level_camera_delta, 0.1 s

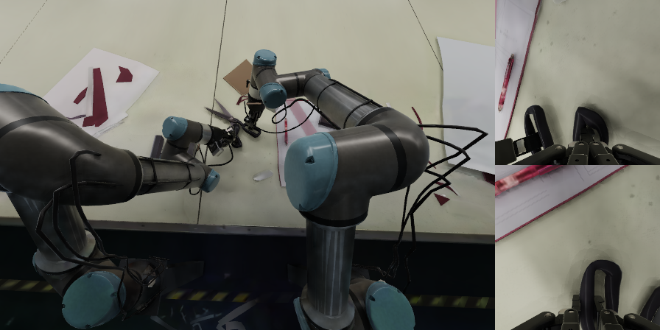R 19 757 524, -12 98 -16, -54 -20 -81, 18. L -59 761 450, 58 76 30, -68 65 -35, 0. Camera 782, 0 92 40, 100 0 0

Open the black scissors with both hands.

R505505504499494500483 L499503498499500500501
